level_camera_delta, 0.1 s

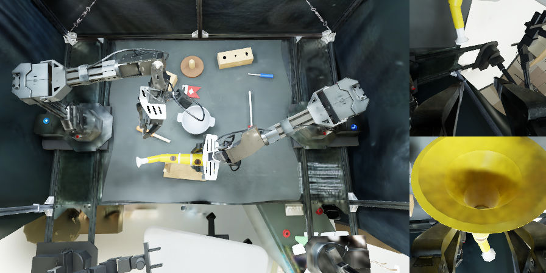R -32 916 113, -54 84 2, -4 -1 -100, 40. L -175 735 175, -27 73 -62, 34 -53 -78, 38. Camera 1058, 1 98 21, 100 -1 0

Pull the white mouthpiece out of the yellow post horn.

R493492492496503500460 L500500500500500500499
